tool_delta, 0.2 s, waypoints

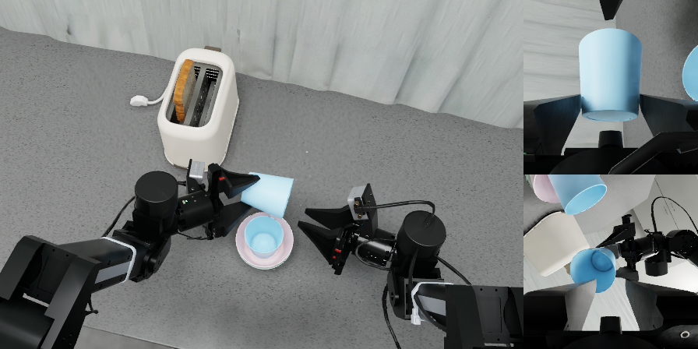R 95 779 269, -91 10 41, -40 -50 -77, 37. L -1 793 326, 87 26 42, -11 93 -34, 60. Camera 991, 2 91 41, 100 -2 0

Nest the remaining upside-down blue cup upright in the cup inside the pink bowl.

R494506504496497498501 L502496500501501501459
